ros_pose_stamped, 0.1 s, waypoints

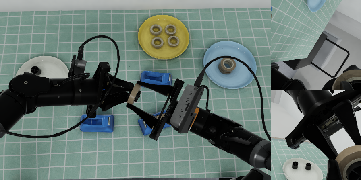R 206 -28 273, 46 89 3, 83 -44 33, 50. L 217 -2 274, 13 -91 -39, 48 -29 83, 24. Camera -1 0 858, 35 -3 -93, -3 -100 3
right_pose: {position: {x: 0.2056, y: -0.0280, z: 0.2728}, orientation: {x: -0.524, y: -0.456, z: -0.668, w: 0.267}}
right_gripper: {position: 0.0497}
left_pose: {position: {x: 0.2167, y: -0.0019, z: 0.2742}, orientation: {x: 0.798, y: 0.245, z: -0.085, w: 0.544}}
left_gripper: {position: 0.0244}

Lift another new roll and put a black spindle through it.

right_pose: {position: {x: 0.2058, y: -0.0281, z: 0.2728}, orientation: {x: -0.522, y: -0.455, z: -0.670, w: 0.268}}
right_gripper: {position: 0.0436}
left_pose: {position: {x: 0.2169, y: -0.0019, z: 0.2742}, orientation: {x: 0.798, y: 0.244, z: -0.080, w: 0.546}}
left_gripper: {position: 0.0192}
